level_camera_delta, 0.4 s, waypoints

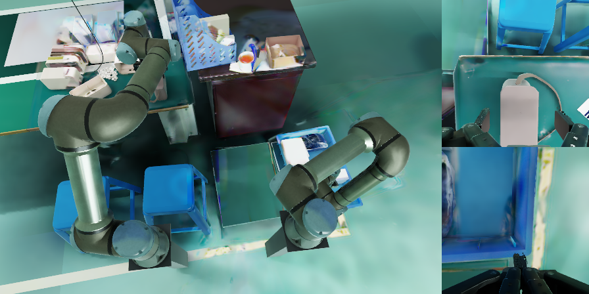R 525 1544 436, -4 98 -21, 19 -20 -96, 1. L -334 949 860, 0 100 -1, -99 -1 -17, 80. Camera 1089, -2 89 45, 100 2 0

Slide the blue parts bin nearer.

R499616487500500500499 L500500500500500500500
